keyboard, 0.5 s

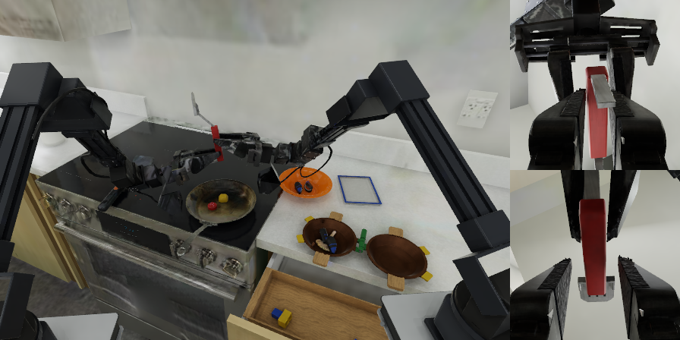R -89 342 666, -98 -19 -4, 8 -18 -98, 36. L -98 377 658, 96 -19 21, -18 19 96, 17. Camera 596, 0 54 84, 100 0 0

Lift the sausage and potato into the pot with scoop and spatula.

R> a1 r2 x36 L> a1 x17
